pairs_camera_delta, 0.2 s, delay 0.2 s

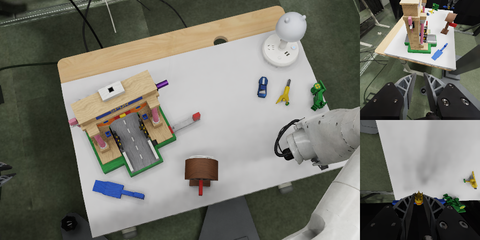R 395 69 1178, 33 9 94, -37 -90 22, 17. L -433 132 1019, 55 -4 84, 49 83 -28, 17. Camera 1230, 0 -32 -95

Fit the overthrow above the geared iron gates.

R: position x=-55 y=-8 z=-19 rotation rx=+3.2 ry=-6.0 rz=+9.7 grip=-17 | L: position x=+0 y=+0 z=+0 grip=+1
